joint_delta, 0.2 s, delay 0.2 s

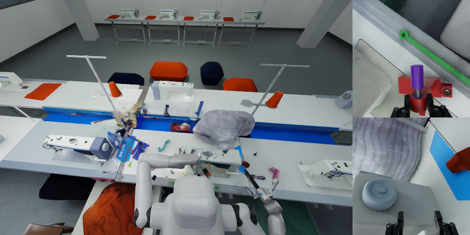R joints -58 31 41 -104 103 33 22, 283 -477 119, 93 20 -31, -20 -43 -88, 49. L joints -81 12 96 -103 -7 27 -57, 273 -146 115, -3 -41 -91, -49 80 -35, 26. Camera -42 72 1210, 64 0 -77, -1 -100 -1

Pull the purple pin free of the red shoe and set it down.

R368494475445353486711501 L500500500500500500500488
